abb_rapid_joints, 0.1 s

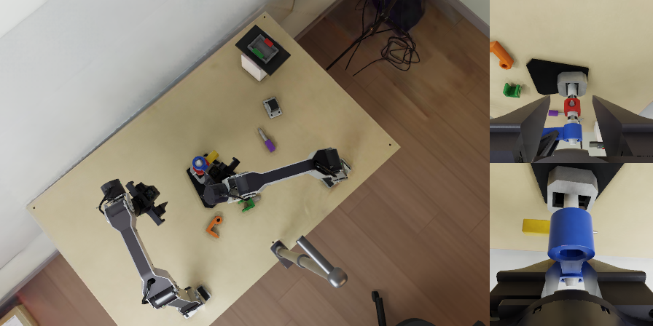R joints 64 107 91 -44 35 45, 293 11 175, 70 10 -71, -15 99 0, 22. L joints -11 104 96 -76 29 77, 333 189 180, 0 -50 -87, 100 -1 0, 54. Camera 44 72 1495, 14 -13 -98, -66 -75 0
T_ROB_R: MoveAbsJ [64.5,107.1,91.4,-44.5,35.2,45.0], vmax, fine, tool0;
T_ROB_R: g_MoveTo 22.0;
T_ROB_L: MoveAbsJ [-11.4,103.9,96.3,-75.8,29.1,76.9], vmax, fine, tool0;
T_ROB_L: g_MoveTo 53.6;

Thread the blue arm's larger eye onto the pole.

T_ROB_R: MoveAbsJ [64.7,107.2,89.5,-43.0,35.4,45.3], vmax, fine, tool0;
T_ROB_R: g_MoveTo 5.1;
T_ROB_L: g_MoveTo 54.3;
